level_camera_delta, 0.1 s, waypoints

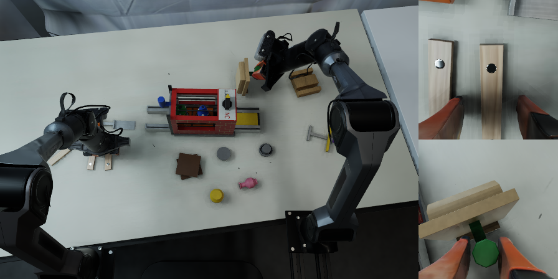R 161 766 483, -53 82 20, 38 2 92, 19. L -281 856 260, 1 100 -1, 100 -1 8, 44. Camera 869, 2 94 33, 100 -2 0

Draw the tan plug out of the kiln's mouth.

R492495511504501499487 L501500500500500500499
